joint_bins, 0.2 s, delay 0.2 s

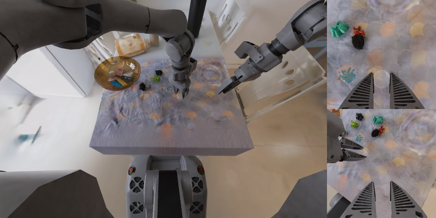R joints 20 -76 -72 -104 112 -79 -9, 435 -253 141, 3 35 -94, 40 -86 -31, 43. L joints -36 8 110 -72 -128 53 34, 497 -74 33, 12 -12 -98, -69 -72 0, 44. Base. Head 0 60. Camera 50 26 633, 51 -1 -86, 0 -100 0

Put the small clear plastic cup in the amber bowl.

128 128 128 128 128 128 128 94 128 128 128 129 128 128 128 83 128 128 128 128 128
